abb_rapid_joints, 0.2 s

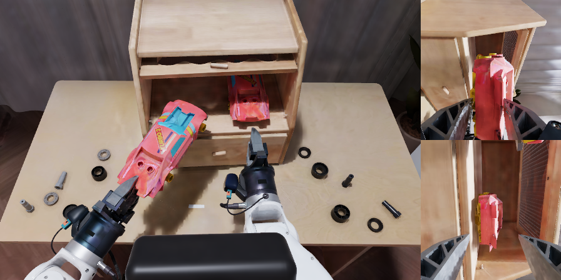R joints -104 -67 62 -117 -79 31 4, 460 -121 203, 100 5 -1, 1 -1 100, 58. L joints 139 -50 -92 -126 -115 10 -23, 333 148 219, 84 -53 9, -8 5 100, 32. Camera -4 2 853, 58 -2 -81, -2 -100 1
T_ROB_R: MoveAbsJ [-104.4,-67.0,62.4,-117.4,-79.1,31.1,3.5], vmax, fine, tool0;
T_ROB_R: g_MoveTo 57.8;
T_ROB_L: MoveAbsJ [139.0,-50.3,-92.0,-126.2,-114.6,10.0,-23.3], vmax, fine, tool0;
T_ROB_L: g_MoveTo 31.9;

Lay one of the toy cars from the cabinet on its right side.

T_ROB_R: MoveAbsJ [-103.9,-67.8,61.9,-116.8,-79.8,31.6,3.7], vmax, fine, tool0;
T_ROB_R: g_MoveTo 57.9;
T_ROB_L: MoveAbsJ [140.7,-47.6,-95.8,-122.0,-114.8,16.6,-29.0], vmax, fine, tool0;
T_ROB_L: g_MoveTo 0.0;
